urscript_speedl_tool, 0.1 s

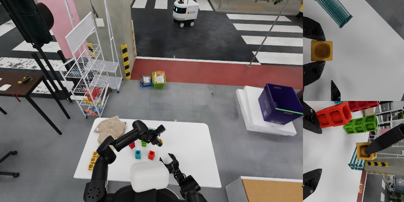R 120 1285 504, -40 37 84, 90 0 43, 76. L 79 1196 586, 40 88 25, 51 1 -86, 44. Camera 1335, 1 75 66, 100 -1 0

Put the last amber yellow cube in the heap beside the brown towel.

speedl(in_tool([0.006, -0.076, 0.000, 0.82, -0.01, -0.35]), a=5) # right
rq_move(41) # right
speedl(in_tool([-0.219, -0.110, -0.171, 0.30, -0.08, -0.52]), a=5) # left
rq_move(163) # left
